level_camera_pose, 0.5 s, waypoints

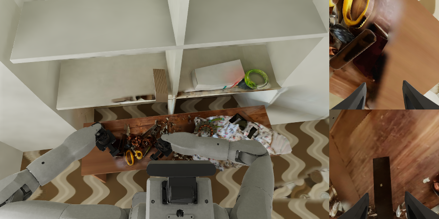R 11 1314 361, -1 100 1, -73 -2 68, 45. L -305 1204 362, 2 100 -3, -73 -1 -68, 45. Camera 1335, 1 90 44, 100 -1 0
R503829340499600501427498568045 L424801341502600497427499432045

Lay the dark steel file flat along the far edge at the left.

R503832340499600501426499568046 L424801341501600497427499432046
